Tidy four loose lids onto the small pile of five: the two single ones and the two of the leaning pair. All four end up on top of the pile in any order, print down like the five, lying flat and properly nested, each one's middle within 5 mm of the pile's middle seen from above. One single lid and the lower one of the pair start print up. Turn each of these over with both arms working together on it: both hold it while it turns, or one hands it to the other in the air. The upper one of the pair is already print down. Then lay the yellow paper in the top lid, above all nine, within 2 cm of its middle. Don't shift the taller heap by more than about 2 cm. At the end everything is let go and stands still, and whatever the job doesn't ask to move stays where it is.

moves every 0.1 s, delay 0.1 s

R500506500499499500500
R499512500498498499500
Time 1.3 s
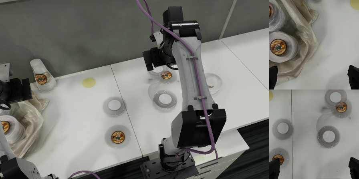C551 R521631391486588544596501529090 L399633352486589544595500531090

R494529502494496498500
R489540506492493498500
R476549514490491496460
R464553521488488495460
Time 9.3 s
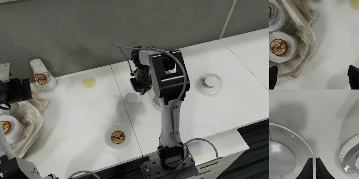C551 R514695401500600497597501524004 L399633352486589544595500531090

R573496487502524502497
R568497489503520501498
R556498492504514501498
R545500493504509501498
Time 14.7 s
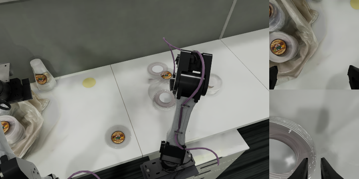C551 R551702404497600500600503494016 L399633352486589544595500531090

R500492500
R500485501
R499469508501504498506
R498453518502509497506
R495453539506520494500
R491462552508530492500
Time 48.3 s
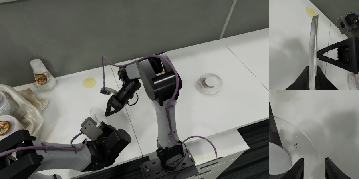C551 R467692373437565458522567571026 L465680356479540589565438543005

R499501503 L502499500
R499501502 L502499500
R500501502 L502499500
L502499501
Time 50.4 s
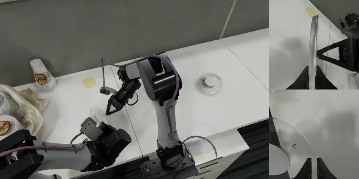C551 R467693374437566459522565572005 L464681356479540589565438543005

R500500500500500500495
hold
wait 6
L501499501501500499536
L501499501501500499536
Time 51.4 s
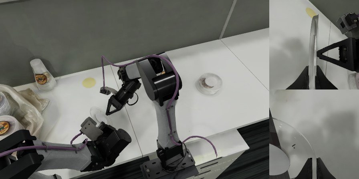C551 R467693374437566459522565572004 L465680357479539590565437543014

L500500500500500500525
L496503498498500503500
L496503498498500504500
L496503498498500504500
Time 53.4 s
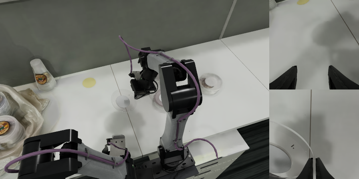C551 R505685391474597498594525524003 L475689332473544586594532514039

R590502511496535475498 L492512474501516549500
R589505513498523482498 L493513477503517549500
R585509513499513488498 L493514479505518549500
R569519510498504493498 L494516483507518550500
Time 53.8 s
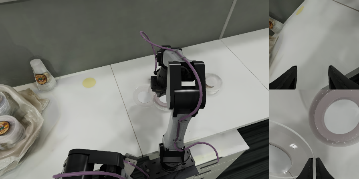C551 R531686395491600500599509493003 L476696323473530592571570497039

R555524509498499495498 L494517486508519550500
R534521509500496497498 L495517490509518548500
R521517510502496497498 L495516493510517546500
R513510509502497497498 L495512497510514540500
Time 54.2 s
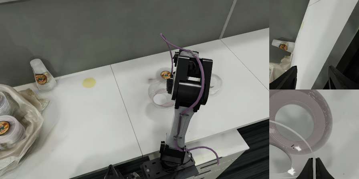C551 R545692396494600498599506492003 L477705319484513598534594493039

R509507505 L495509499510512536500
R506507502 L494503501508508528500
R506506501 L494499502506506523500
R506506500 L494495502505503517500
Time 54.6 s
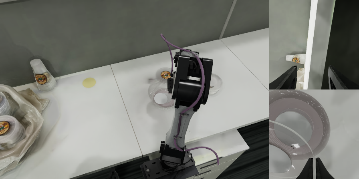C551 R545693397494600500600506494003 L477710318493504600512599496039

R506506500 L493493502504501513500
R505505500 L492493502504500512500
R504502501 L491493502503500511500
R503500501 L490493502503499511500
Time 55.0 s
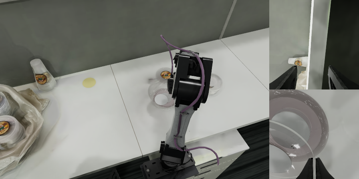C551 R546694397495600498600505494003 L478710318495504600509600497039

L490493502503499510500
L490494502503499509500
L492495501502499507500
L495497500501499504500
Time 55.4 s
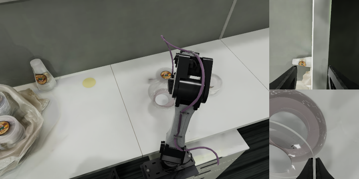C551 R546694397496600498600504494003 L476709318495501600501600499039

L498499500
hold
hold
hold
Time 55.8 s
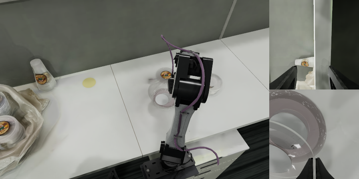C551 R547694397496600499600504494003 L476708318495500600499600500039

hold
R502501503
R504502507
R507505513497500501498
R509508516495500501498
R508512513495500501498
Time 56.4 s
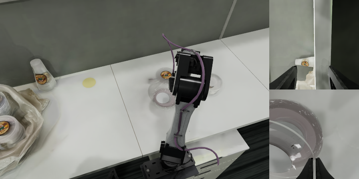C551 R549695402496600499600504493003 L476708318495500600499600500039

R505513505496500501498
R501511497496499501498
R500507497
R500504498
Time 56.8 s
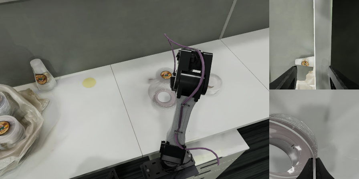C551 R550699404495600495600505493003 L476708318495500600499600500039

R500502498
R500502498
R500502498
R500502498
R500502498
R500502498
R500502498
R500502499
R500502499
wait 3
R500501499500500499514
R500501499500500499514
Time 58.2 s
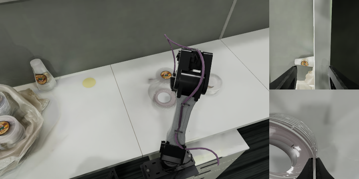C551 R550699404495600495600505494005 L476708318495500600500600500040

R499500499500500500511
hold
R498499499
R498499499
hold
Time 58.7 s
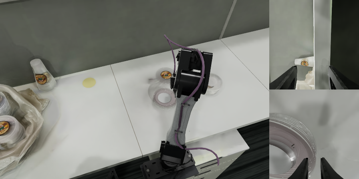C551 R551700404495600494600504494015 L476708318495500600500600500040

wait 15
R500492500
R500485500
R500470507501506497500
R500458515502512495500
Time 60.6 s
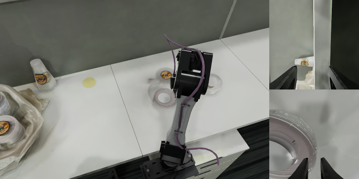C551 R550698403495600493600505493015 L476708318495500600500600500040

R501460531505526489540
R500469539506537485540
R499485545507545484540
R501499550508549485526
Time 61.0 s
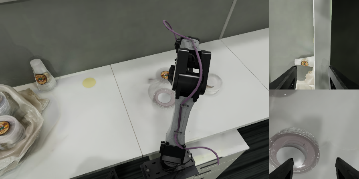C551 R549684415505600503594496467063 L476708318495500600500600500040

R504513555510550486516
R505518559512550487500
R505520561514546488500
R505520563516542489500
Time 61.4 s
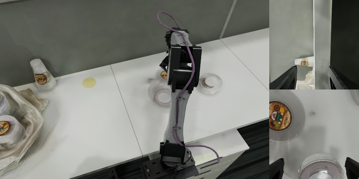C551 R548687433518598507570492429080 L476708318495500600500600500040

R506524553513533491500
R506527544510526493500
R506525529506518495500
R506522520504511495500
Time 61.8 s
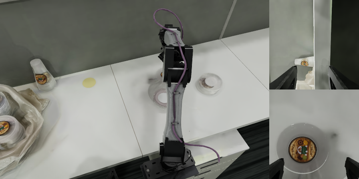C551 R548694447526596512548499412080 L476708318495500600500600500040

R505515510502507496500
R504511508501504496500
R503509509501502496500
R503509508501501496500
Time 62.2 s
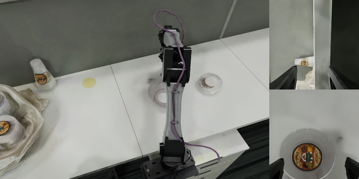C551 R548695448526596513544500410080 L476708318495500600500600500040

R503511506500501496500
R503511505500501496500
R502510505500501497500
R501505505
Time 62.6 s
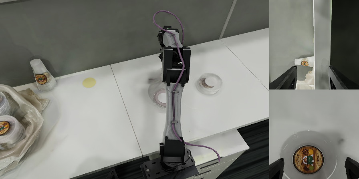C551 R549697449529595511543498410080 L476708318495500600500600500040

R501500504
R501497503
R501498501
hold
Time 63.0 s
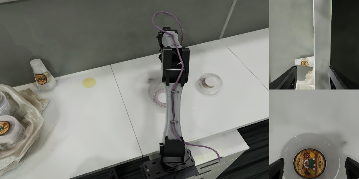C551 R549698450530595512543498410080 L476708318495500600500600500040

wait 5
R501500500
R503500502
R507503506
R512506509
R514515511
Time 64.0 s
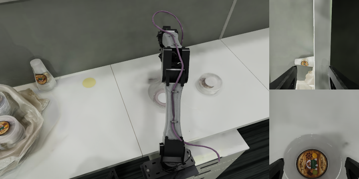C551 R549696453530594515543501410080 L476708318495500600500600500040

R517524508496499500500
R516530504495499500500
R513530502495499501500
R507525500496498501500
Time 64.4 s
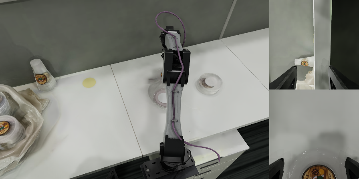C551 R554703455531594514542499409080 L476708318495500600500600500040

R504521502
R502516501
R502514501
R501514499
